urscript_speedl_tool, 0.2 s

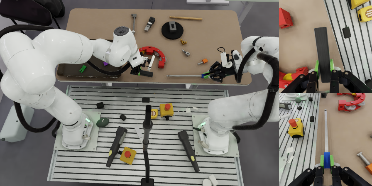R 387 1037 574, -81 59 2, 2 -1 100, 16. L -14 1024 594, 21 98 -5, -24 1 -97, 27. Camera 1073, -1 91 41, 100 1 0

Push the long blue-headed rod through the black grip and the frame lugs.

speedl(in_tool([-0.031, 0.109, -0.074, -0.17, 0.04, 0.10]), a=5) # right
rq_move(255) # right
speedl(in_tool([0.064, -0.073, -0.208, 0.01, 0.00, -0.16]), a=5) # left
rq_move(255) # left
